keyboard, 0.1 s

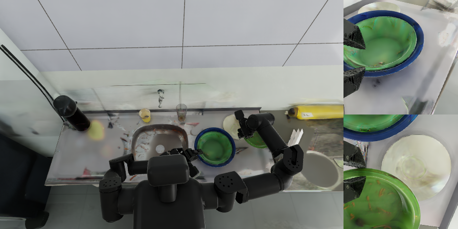R 473 1178 499, 27 94 19, 93 -31 21, 16. L 164 1197 379, 59 75 29, -64 66 -41, 34. Camera 1329, -1 87 50, 100 1 0

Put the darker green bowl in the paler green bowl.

R> x16 L> f1 z2
